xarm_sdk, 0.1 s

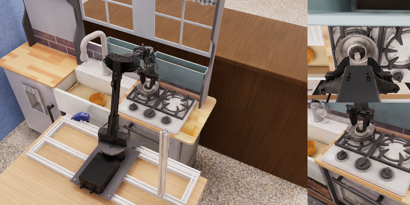R 349 46 77, -2 -1 -100, -1 -100 1, 39. Camera -512 -405 905, 64 31 -70, 45 -89 1
arm.set_servo_cartesian([348.7, 45.8, 77.1, 179.3, 1.4, -0.7])
arm.set_gripper_position(586)

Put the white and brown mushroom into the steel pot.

arm.set_servo_cartesian([339.5, 46.0, 116.1, 179.4, 0.6, -0.9])
arm.set_gripper_position(850)
